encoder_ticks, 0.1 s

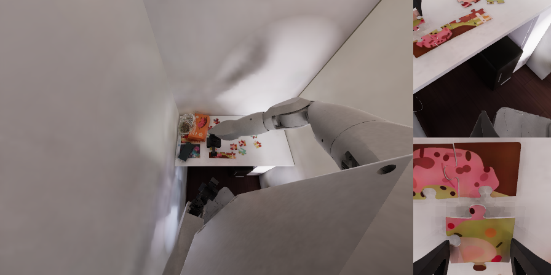R joints -39 -43 90 71 37 7 48, 452 -267 41, -1 -1 -100, 64 77 -2, 51. L joints -12 28 -50 -98 -7 15 23, 238 -92 136, 20 -75 -63, -97 -25 -1, 0. Torso joints -36. Base. Head -38 65. Camera 183 7 983, 35 -27 -90, -62 -79 0
1599,1559,3073,2861,2469,2126,2589,51,1917,2367,1477,929,1967,2224,2304,0,-36,0,0,2048,1613,2784

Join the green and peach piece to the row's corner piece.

1602,1569,3073,2849,2469,2126,2584,46,1917,2367,1477,929,1967,2224,2304,0,-36,0,0,2048,1613,2783
